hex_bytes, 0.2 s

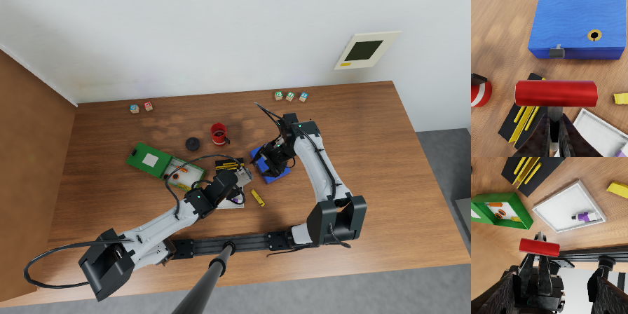R 79 698 214, -60 78 -18, 66 36 -65, 62. L 0 756 196, 43 70 57, 55 30 -78, 10. Camera 896, -1 94 34, 100 1 0

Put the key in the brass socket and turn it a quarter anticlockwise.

7E97C283680D7C685966381980080681D8227D9F88
